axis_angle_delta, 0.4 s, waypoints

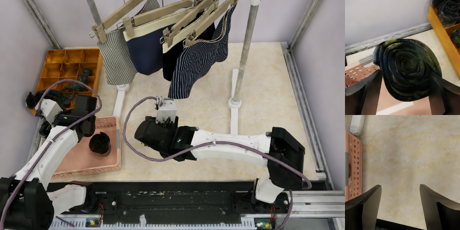R 212 53 159, 75 24 -62, 13 -96 -23, 56. L 232 417 164, 28 90 -35, 95 -31 -2, 60. Camera -159 -28 955, 48 3 -87, 0 -100 -4

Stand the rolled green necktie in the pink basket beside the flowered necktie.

right position: 0.0 0.0 0.0; gripper: 5.6
left position: -1.9 0.3 -5.6; rotation: 0.53 -0.35 0.77 4.6; gripper: 1.9
